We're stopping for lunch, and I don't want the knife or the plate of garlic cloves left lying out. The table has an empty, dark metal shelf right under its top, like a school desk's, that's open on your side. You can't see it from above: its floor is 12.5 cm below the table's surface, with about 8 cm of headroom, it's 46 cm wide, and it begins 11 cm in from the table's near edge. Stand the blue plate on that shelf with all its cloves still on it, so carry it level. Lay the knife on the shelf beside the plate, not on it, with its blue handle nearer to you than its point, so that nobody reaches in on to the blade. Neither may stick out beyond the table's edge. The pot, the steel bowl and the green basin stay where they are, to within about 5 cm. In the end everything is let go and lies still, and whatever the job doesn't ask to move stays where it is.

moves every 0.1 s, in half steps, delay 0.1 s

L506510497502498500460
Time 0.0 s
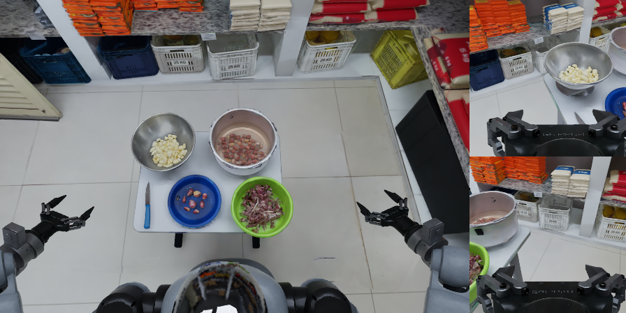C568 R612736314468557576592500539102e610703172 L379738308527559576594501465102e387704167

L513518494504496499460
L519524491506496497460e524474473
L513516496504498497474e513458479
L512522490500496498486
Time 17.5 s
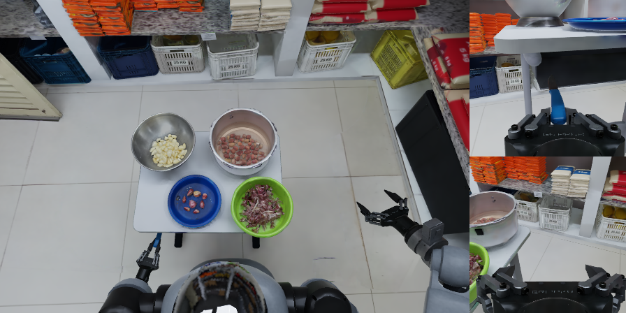C568 R612736314468557576592500539102e610703172 L421831290522528594597500478021e423739165

L512502530
L510500531500498500490
L510502531502496500490e484508513
L513502530e480508514
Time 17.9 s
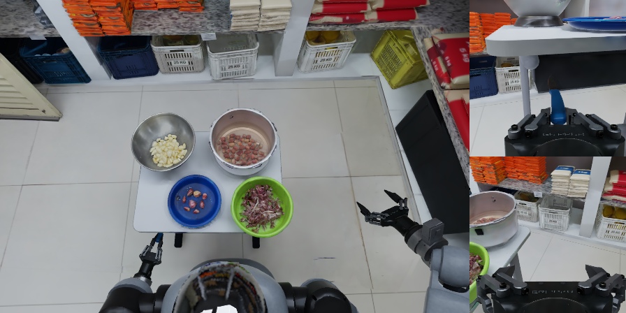C568 R612736314468557576592500539102e610703172 L423832295521528594598500479021e421741167

L513504528
L511504527500498500490
L507504529
L509502529500496500490e486510515
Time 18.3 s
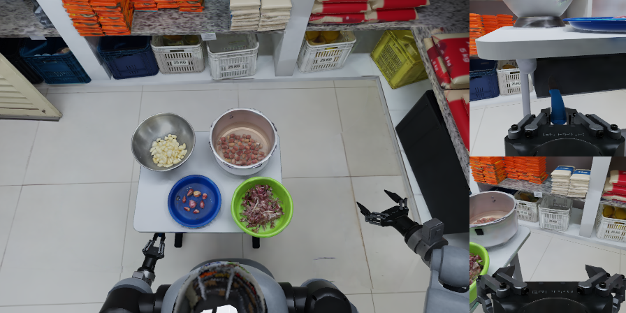C568 R612736314468557576592500539102e610703172 L425832302520527594598500480021e419743170

L507502529e480510516
L511502528
L508502533502498498490
L508502531
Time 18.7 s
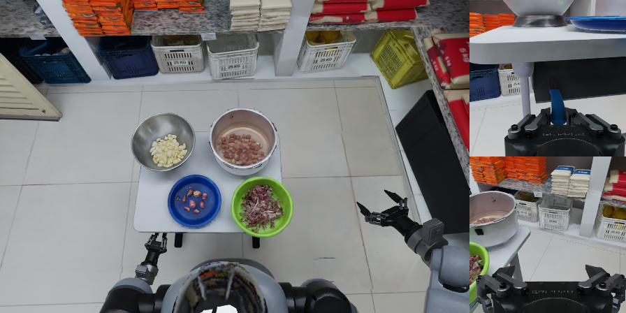C568 R612736314468557576592500539102e610703172 L426832307518527595598500481021e417745173

L507506527500496500490e489512518
L507506527e487510519
L509506529
L507504529500498500490
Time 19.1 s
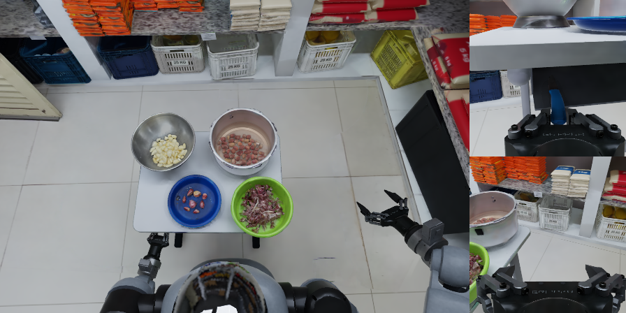C568 R612736314468557576592500539102e610703172 L427833314516526595599500483021e416748177

L507504527
L509506525500496498490
L506506523e487510519
L508506521e481508520
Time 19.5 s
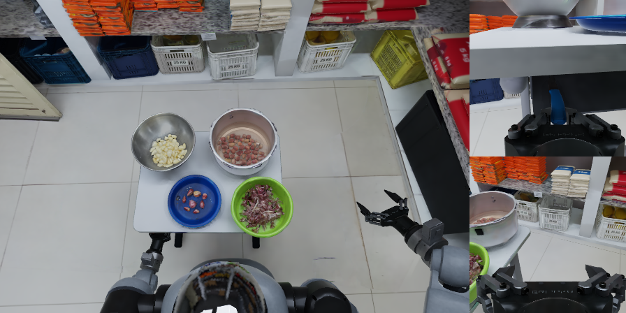C568 R612736314468557576592500539102e610703172 L428833318515526595599500485021e417751179

L505504519500500502490
L505504517
L504504511
L504506509500498498490
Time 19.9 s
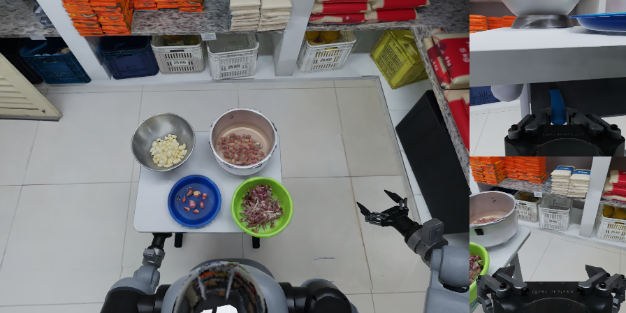C568 R612736314468557576592500539102e610703172 L429833322514526596599500485021e415752182

L504506511e490506512
L504506513e486504515
L504504511
L504504509500498500490
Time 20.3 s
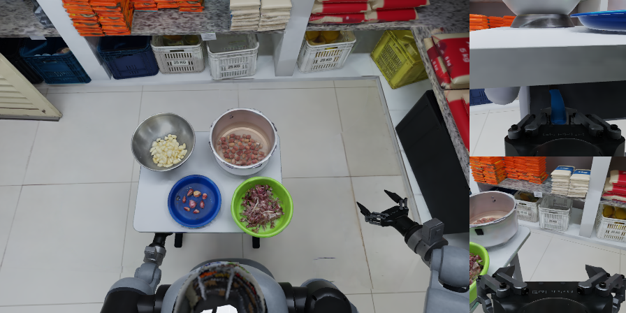C568 R612736314468557576592500539102e610703172 L430834325514525596599499486021e414753184

L501506508
L504506509
L504506509
L503504508e490502510
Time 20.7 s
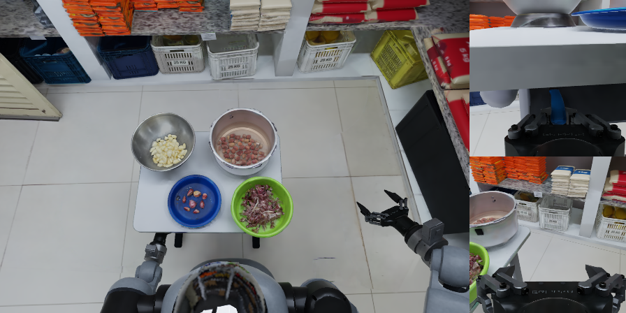C568 R612736314468557576592500539102e610703172 L430834326513525596599500486021e414754185

L503506506500498500490e490502510
L503506508
L504506509
L502506510500498500490
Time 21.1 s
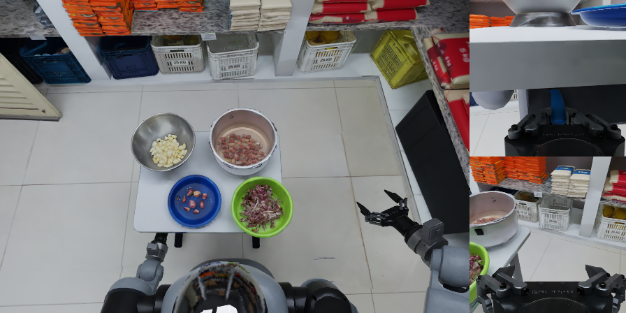C568 R612736314468557576592500539102e610703172 L430835328513525596599500487021e413755187

L503508508
L505508505
L503504504
hold
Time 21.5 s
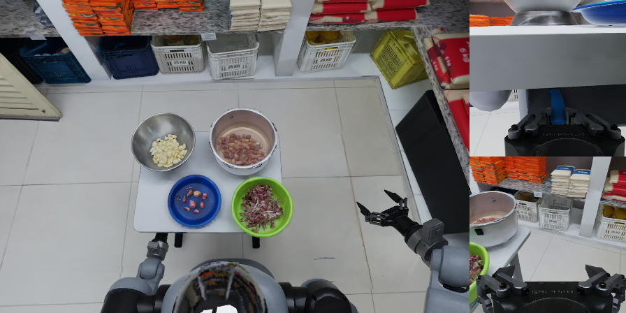C568 R612736314468557576592500539102e610703172 L430835329512525596599500488021e413756188

hold
hold
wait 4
L500502500500498500516
L500502500500498500516
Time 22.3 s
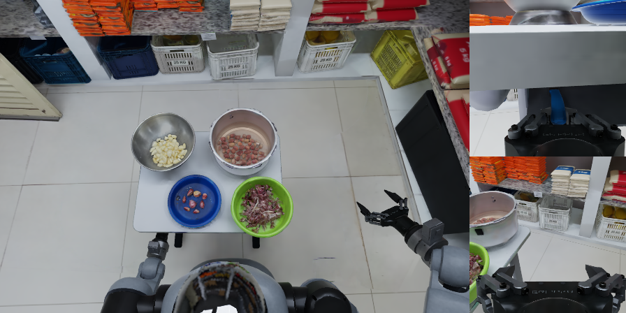C568 R612736314468557576592500539102e610703172 L430835330512525596599500488021e414756188

L500500500500500500514
L498500498500500500505
hold
hold
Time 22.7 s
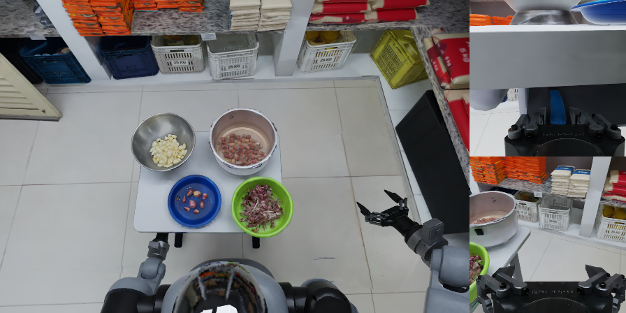C568 R612736314468557576592500539102e610703172 L431835330511525596599500489036e414756188

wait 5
L498500488
L498500476
L497498470
L497496482
L497496482
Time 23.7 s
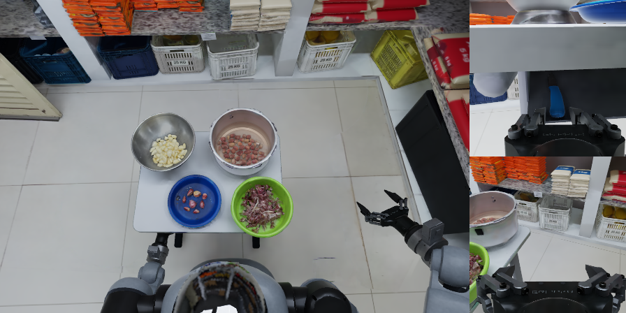C568 R612736314468557576592500539102e610703172 L430836325511525596599499489036e414754186

L498496478
L497498472
L497494474
L497494474
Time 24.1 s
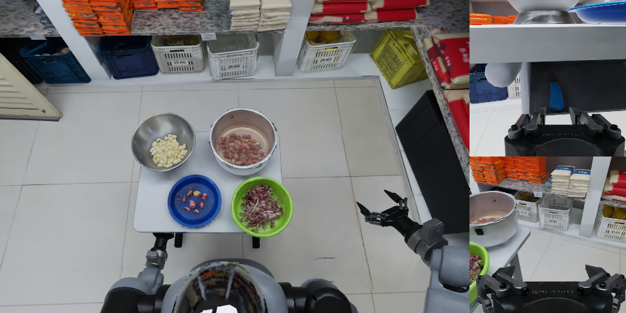C568 R612736314468557576592500539102e610703172 L429835319511525596599499489036e413752182

L497494472
L496496480
L497496482
L498494478
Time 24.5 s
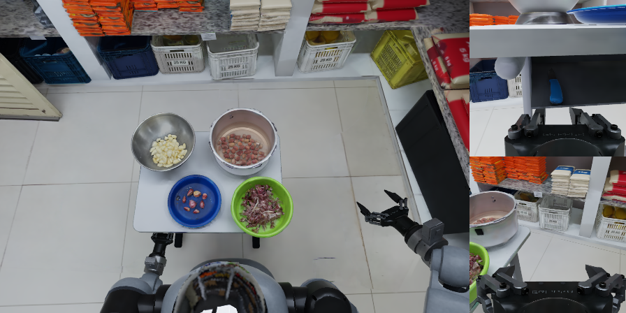C568 R612736314468557576592500539102e610703172 L429835315511525596599499489036e413749179

L499496472
L499496474500500498500
L497494474
L497494474
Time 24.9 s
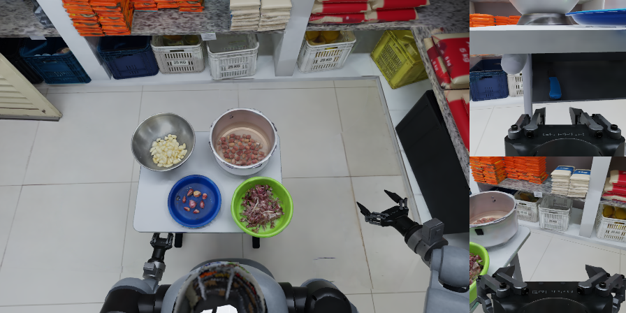C568 R612736314468557576592500539102e610703172 L428835309511525596599499489036e413746176

L497496474
L499496474499502494500
L501496473498502490500
L503496473499500492500
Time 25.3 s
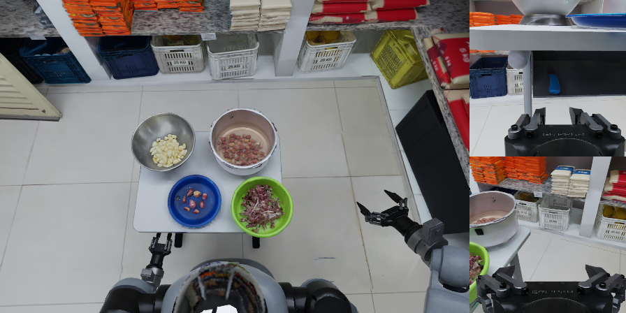C568 R612736314468557576592500539102e610703172 L428834303512525596599496488036e412743174

L505496473499500492500e511486482
L505496473496502491500e511486482
L501494473498500490500
L501494473499500492500
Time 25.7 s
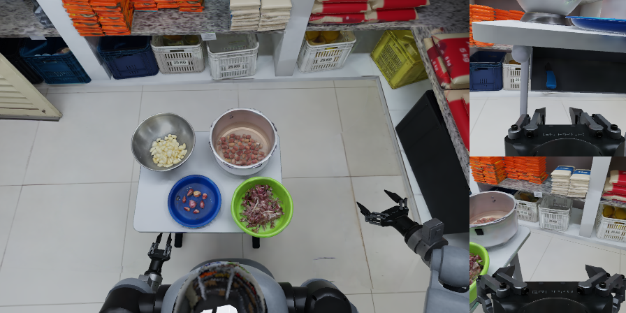C568 R612736314468557576592500539102e610703172 L429834297515526595599489488036e412740171

L503498483
L503498483499502494500
L504492479498502488500e512490486
L507496470496500489500e517486481
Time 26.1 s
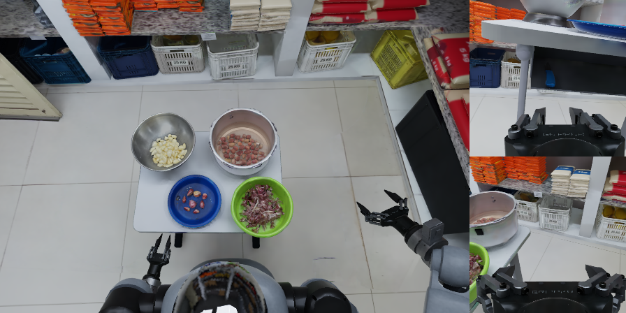C568 R612736314468557576592500539102e610703172 L429833293517526595598483487036e412738169

L503496473496498489500
L504494475498500488500
L505494473498502488500
L511484470494502479484e507478481
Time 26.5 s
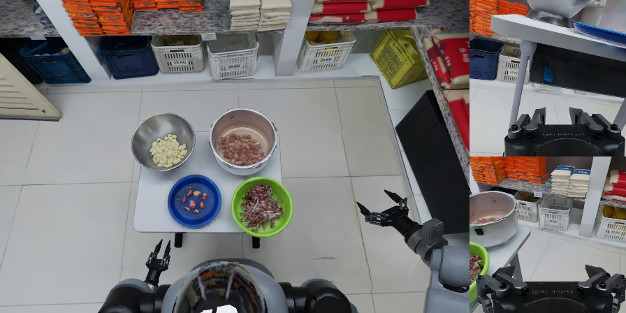C568 R612736314468557576592500539102e610703172 L429832287519527594596474488036e412734165

L512474467490500469484e506470477
L509458484492498465489
L512452498492500465500
L511448506492500467500
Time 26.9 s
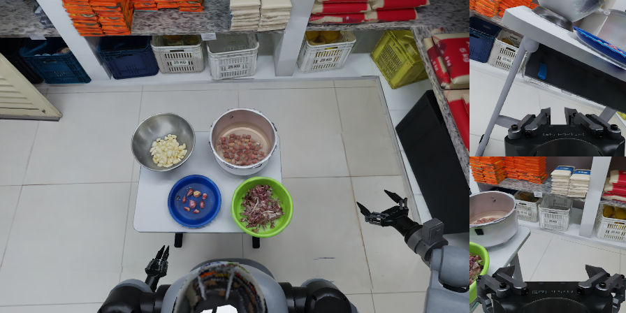C568 R612736314468557576592500539102e610703172 L431827282525529593588453491021e411729162

L515448503492498467500e488470488
L515448503492498465500e492470487
L513450504490498465500
L513450504490500467500
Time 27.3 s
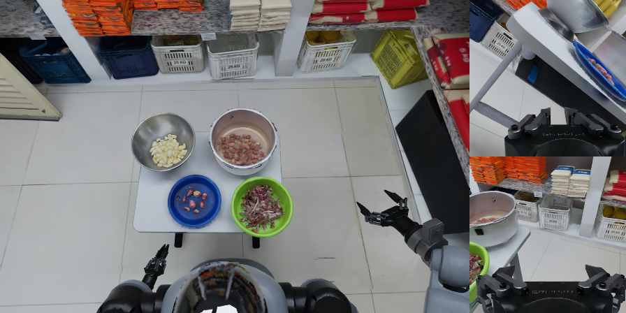C568 R612736314468557576592500539102e610703172 L433816282531529591570429498021e407721160

L515448503490500467500
L515448503488500466500
L515448503488500466500
L518452509488500468500
